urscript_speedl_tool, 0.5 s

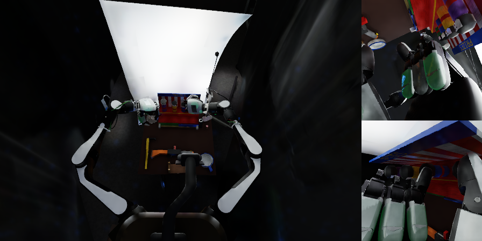R 87 930 727, -5 92 38, 100 2 9, 42, tips 45 105 70, 47 39 75, 21 76 6, 35 74 -11, 48 72 -25. L -161 936 589, 41 75 -51, 78 0 63, 38, tips 31 -102 74, 31 -38 76, 20 -73 13, 36 -71 1, 49 -73 -16. Camera 1123, 1 84 54, 100 -1 0

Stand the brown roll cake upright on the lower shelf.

speedl(in_tool([0.000, 0.000, 0.001, 0.01, 0.01, 0.00]), a=5) # right
rq_move(121) # right
set_thumb([0.000, 0.000, 0.000]) # right
set_index([0.000, 0.000, 0.000]) # right
set_middle([0.000, 0.000, 0.000]) # right
set_ring([0.000, 0.000, 0.000]) # right
set_little([0.000, 0.000, 0.000]) # right
speedl(in_tool([0.081, 0.030, 0.006, -0.48, -0.22, -0.43]), a=5) # left
rq_move(141) # left
set_thumb([0.000, 0.000, 0.000]) # left
set_index([0.000, 0.000, 0.000]) # left
set_middle([0.000, 0.000, 0.000]) # left
set_ring([0.000, 0.000, 0.000]) # left
set_little([0.000, 0.000, 0.000]) # left
